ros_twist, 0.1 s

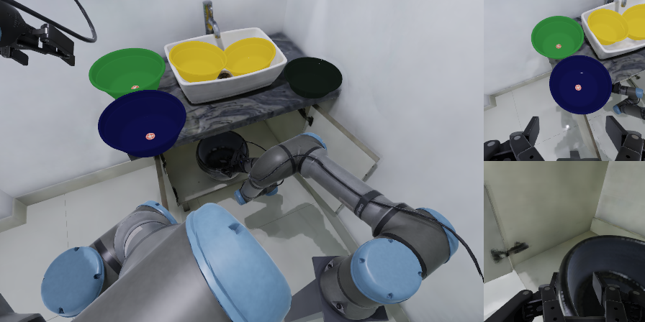R 666 60 430, 36 81 -46, 93 -35 11, 48. L 374 369 1237, 49 1 -87, 0 -100 -1, 88. Camera -108 4 1555, 58 -4 -82, -4 -100 3

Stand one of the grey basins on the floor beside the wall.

right_twist: {linear: {x: 0.000, y: 0.005, z: -0.003}, angular: {x: 0.02, y: 0.03, z: -0.03}}
right_gripper: {position: 0.048}
left_twist: {linear: {x: 0.000, y: 0.000, z: 0.000}, angular: {x: 0.00, y: 0.00, z: 0.00}}
left_gripper: {position: 0.088}
